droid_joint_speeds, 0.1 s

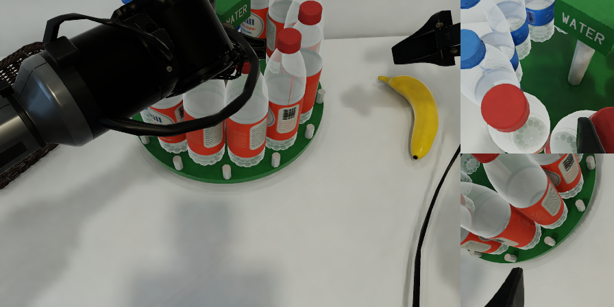R joints -13 84 -69 43 67 -46, 349 -224 251, 43 52 -73, 43 -83 -34, 100. L joints -54 94 -85 40 61 -60, 348 54 261, 70 0 -72, -4 -100 -4, 29. Camera -8 10 587, 54 3 -84, -1 -100 -4

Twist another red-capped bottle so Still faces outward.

[0.00, 0.00, 0.00, 0.00, 0.00, 0.00, 0.00, 0.28, -0.21, 0.24, -0.58, -0.59, 0.96, 0.81]
